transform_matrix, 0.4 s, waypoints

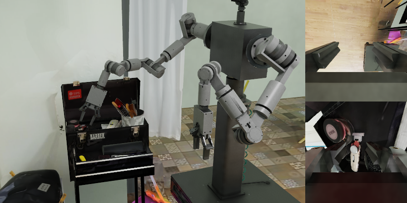R 749 -241 60, 43 3 -90, -85 34 -40, 48. L 392 463 146, -1 -3 -100, -2 -100 3, 74. Camera 1023 1616 850, -32 -88 -34, -94 34 0
right matrix: -0.296 -0.852 0.432 0.749 -0.939 0.342 0.031 -0.241 -0.175 -0.397 -0.901 0.060; gripper: 0.048
left matrix: 1.000 -0.015 -0.012 0.392 -0.015 -0.999 -0.029 0.463 -0.012 0.029 -1.000 0.146; gripper: 0.074

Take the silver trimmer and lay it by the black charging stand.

right matrix: -0.322 -0.838 0.441 0.764 -0.930 0.367 0.019 -0.241 -0.177 -0.404 -0.897 0.031; gripper: 0.050
left matrix: 1.000 -0.016 -0.012 0.392 -0.016 -0.999 -0.028 0.463 -0.012 0.028 -1.000 0.146
